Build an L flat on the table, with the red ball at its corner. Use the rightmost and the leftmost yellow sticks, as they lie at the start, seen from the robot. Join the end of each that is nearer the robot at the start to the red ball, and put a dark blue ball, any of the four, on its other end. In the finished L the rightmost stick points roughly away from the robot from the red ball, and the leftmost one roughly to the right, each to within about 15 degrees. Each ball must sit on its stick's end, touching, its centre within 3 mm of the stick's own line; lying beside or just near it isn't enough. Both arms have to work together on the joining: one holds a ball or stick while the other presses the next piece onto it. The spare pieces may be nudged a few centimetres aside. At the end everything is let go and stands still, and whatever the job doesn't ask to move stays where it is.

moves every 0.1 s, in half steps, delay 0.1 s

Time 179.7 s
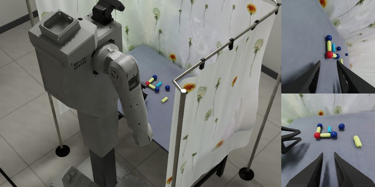C546 R506984724548547574579514440031e493918584 L494983759590541515543418462045e365914693 E500557

Re490498498
hold
hold
hold
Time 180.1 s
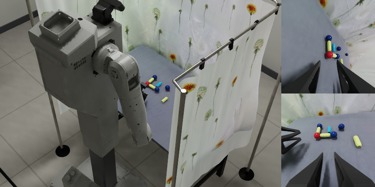C546 R506984724548547574579514440031e492919584 L494983759590541515543418462045e365914693 E500557

hold
R502488506494496500500
R503478513489494502500
R510464536484492506500
R517456554478488508500
R528458569474488507480
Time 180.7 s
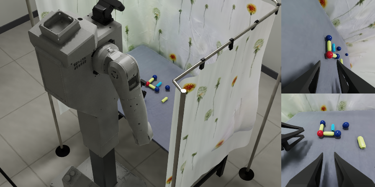C546 R504983727541557571583510445031e493919587 L494983759590541515543418462045e365914693 E500557

R530460580474488507480e510502579
R514470559484492506489e494502558
R504480557485492507490
R500498558475486511490
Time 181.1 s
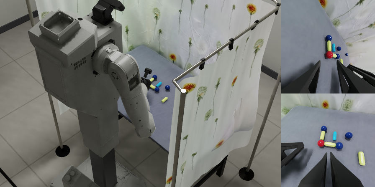C546 R510976740535569563586504449005e497919599 L494983759590541515543418462045e365914693 E500557

R512496548481492506500
R523476567485492505500
R517490565480490507500
R510498552481492506500
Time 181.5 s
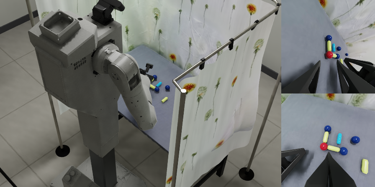C546 R511978748526581553590500456000e499918612 L494983759590541515543418462045e365914693 E500557

R508492552490494504500
R504504541491494505500
R509512532490496504500
R508506528491498502500
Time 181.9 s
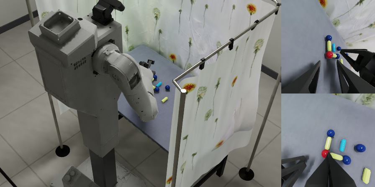C546 R513980757521586546592499460000e501915624 L494983759590541515543418462045e365914693 E500557

R501496520e528482529
R499498517e533484519
R510502512500498500500
R525506507
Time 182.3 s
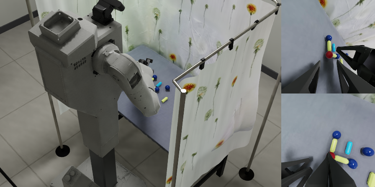C546 R510981761518588544593500462000e504913630 L494983759590541515543418462045e365914693 E500557

R515510505
R507506508
R503506503e519488510
R500502506e521488509
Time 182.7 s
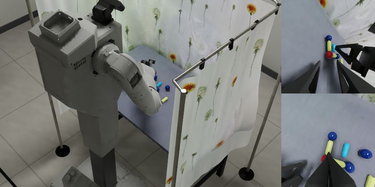C546 R514984761519588543592499461000e506912632 L494983759590541515543418462045e365914693 E500557

R507496505
R517494501
R513496500
R507498499
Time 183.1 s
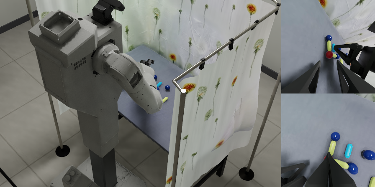C546 R512984762518588544593500462000e508911633 L494983759590541515543418462045e365914693 E500557

R504498499
R504496499
R504496499
R503496500
hold
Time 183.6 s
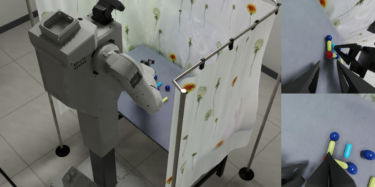C546 R513984762518588544593500462000e508911633 L494983759590541515543418462045e365914693 E500557

R500496503
R498496501
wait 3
R500500500
R503502500
R504504499
R506506498
R504506499e518490506
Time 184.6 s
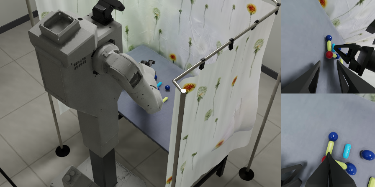C546 R514985762519588544592499461000e508911633 L494983759590541515543418462045e365914693 E500557

R503506500e519488507
R508504501
R511500501
R506500498
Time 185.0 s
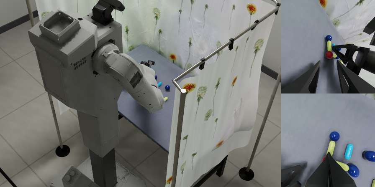C546 R514987762518588544592500462000e510910634 L494983759590541515543418462045e365914693 E500557

hold
hold
hold
hold
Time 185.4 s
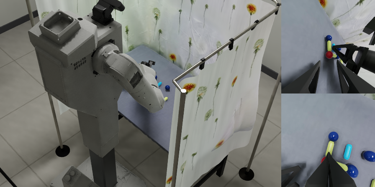C546 R514987762519588544592500462000e510910634 L494983759590541515543418462045e365914693 E500557

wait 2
R500498500
R501500502
R500502500
R498502501
R497500503
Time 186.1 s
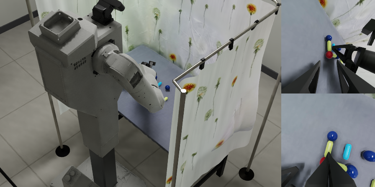C546 R515988761519588543592499461000e511910634 L494983759590541515543418462045e365914693 E500557

R497500503e512490508
R495500504e513490509
R501496504
R507496502
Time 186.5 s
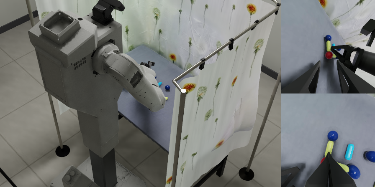C546 R514988762519588544592499462000e512909634 L494983759590541515543418462045e365914693 E500557

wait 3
R498496501
hold
hold
R500490500
R498484501
R500472500
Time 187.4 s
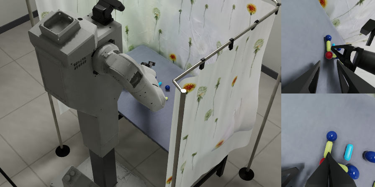C546 R514988762519588544592499462000e512909634 L494983759590541515543418462045e365914693 E500557

R500462497501500502500
R498458486508504503500
R494462471515508505500
R490476448522510507540
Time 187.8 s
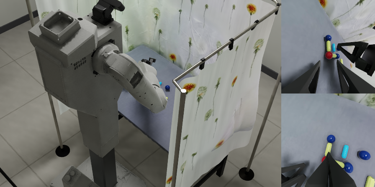C546 R515979762518586548592503460000e514910630 L494983759590541515543418462045e365914693 E500557

R487484432525512507540
R488492428522512507540
R488496437519510507530
R491494453517506504517
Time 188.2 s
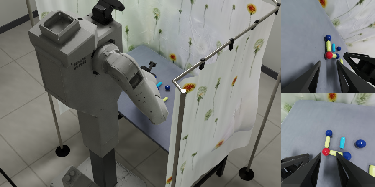C546 R512976751518578560587515453047e514913613 L494983759590541515543418462045e365914693 E500557

R494492471511504501508
R496494477510504502500
R496492480510504502500
R496492480508504503500
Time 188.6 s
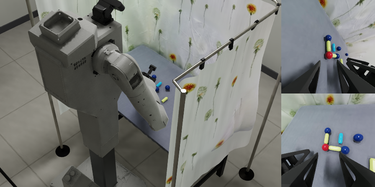C546 R511975746519573566585521452059e514914604 L494983759590541515543418462045e365914693 E500557

R496498477506502500500
R494496481507502502500
R495494485506502500500
R495496485504502502500
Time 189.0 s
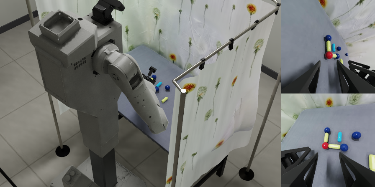C546 R511974742519570569584525451059e513915600 L494983759590541515543418462045e365914693 E500557

R497496487506502500500
R498496491
R498498494
R497496497
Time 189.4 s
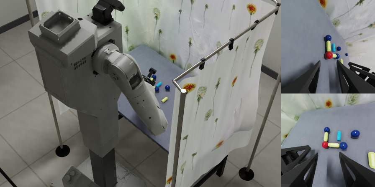C546 R511974741520568570583527451059e513915597 L494983759590541515543418462045e365914693 E500557

R497496500
hold
hold
hold
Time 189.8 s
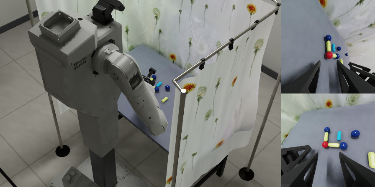C546 R510974741520568571583527451059e513915597 L494983759590541515543418462045e365914693 E500557

hold
hold
hold
R500496500
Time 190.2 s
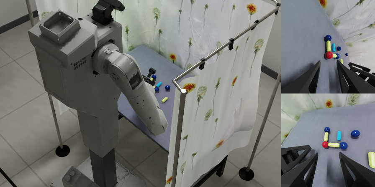C546 R510974741520568571583527451059e513915597 L494983759590541515543418462045e365914693 E500557

hold
hold
hold
hold
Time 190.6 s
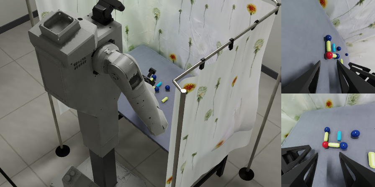C546 R510974741520568571583527451059e513915597 L494983759590541515543418462045e365914693 E500557

hold
hold
hold
hold
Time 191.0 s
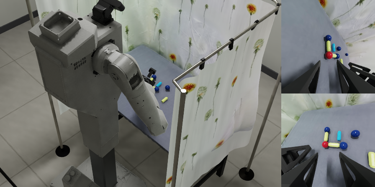C546 R510974741520568571583527451059e513915597 L494983759590541515543418462045e365914693 E500557

done
